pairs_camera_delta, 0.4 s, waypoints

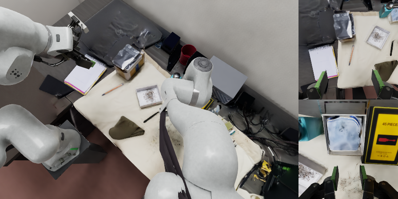R 181 -14 944, -2 32 95, 81 56 -17, 45. L -247 -167 697, 30 -1 95, 72 66 -22, 87. Camera 987, 0 -33 -94

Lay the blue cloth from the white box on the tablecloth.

R: position x=+2 y=-15 z=+18 rotation rx=-1.0 ry=+1.0 rz=-0.2 grip=+1
